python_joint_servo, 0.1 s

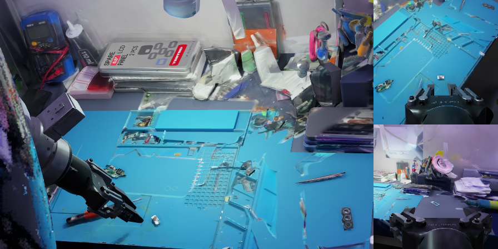R joints -105 71 31 128 13 -15 -1, 424 -217 115, 95 16 -27, 17 -99 1, 102. L joints -17 -26 78 -93 -64 40 23, 521 249 41, 27 -33 -91, -78 -63 0, 30. Camera -114 -196 852, 67 33 -66, 24 -94 -23
right.servo_j([-1.827, 1.245, 0.542, 2.227, 0.235, -0.254, -0.020])
right.gripper.move(0.102)
left.servo_j([-0.289, -0.449, 1.362, -1.621, -1.113, 0.694, 0.395])
left.gripper.move(0.030)

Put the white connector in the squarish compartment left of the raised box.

left.servo_j([-0.271, -0.488, 1.357, -1.597, -1.150, 0.702, 0.359])
left.gripper.move(0.028)
